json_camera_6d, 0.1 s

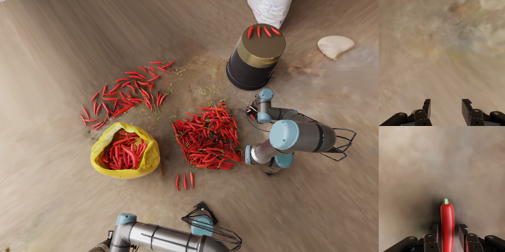R 453 -92 1408, 0 30 95, -93 35 -11, 34. L -374 593 976, 0 31 95, -4 95 -31, 49. Camera 1328, 0 -31 -95
{"right": {"position": [0.453, -0.092, 1.408], "rotation": [0.364, 0.888, -0.281, -0.931, 0.348, -0.107], "gripper": 0.034}, "left": {"position": [-0.374, 0.593, 0.976], "rotation": [0.999, 0.044, -0.010, -0.045, 0.951, -0.306], "gripper": 0.049}}

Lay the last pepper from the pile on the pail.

{"right": {"position": [0.453, -0.091, 1.411], "rotation": [0.364, 0.888, -0.282, -0.931, 0.348, -0.108], "gripper": 0.019}, "left": {"position": [-0.374, 0.593, 0.975], "rotation": [0.999, 0.044, -0.011, -0.045, 0.951, -0.306], "gripper": 0.050}}
